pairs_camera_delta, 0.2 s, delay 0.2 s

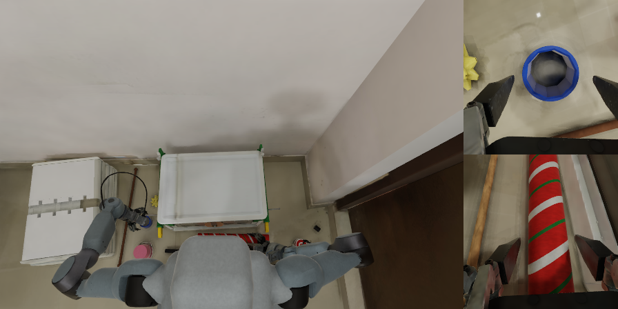R 92 476 1456, -68 -5 74, 2 -100 -5, 66. L -499 380 1474, 18 44 88, -35 87 -36, 87. Camera 1568, 2 -37 -93

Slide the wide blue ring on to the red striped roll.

R: position x=-11 y=-1 z=+11 rotation rx=-0.1 ry=+0.0 rz=+0.1 grip=+1 | L: position x=+2 y=+3 z=+12 rotation rx=+0.3 ry=+0.1 rz=+0.0 grip=+1
